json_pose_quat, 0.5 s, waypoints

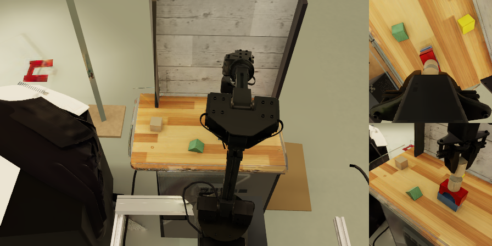R 269 -35 125, 0 0 -100, 89 -46 0, 28. Camera -298 70 809, 60 2 -80, 2 -100 0
{"arm": {"position": [0.269, -0.035, 0.125], "rotation": [0.001, 0.855, 0.519, 0.001], "gripper": 0.028}}

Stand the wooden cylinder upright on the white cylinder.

{"arm": {"position": [0.270, -0.036, 0.108], "rotation": [-0.002, 0.855, 0.519, -0.002], "gripper": 0.000}}
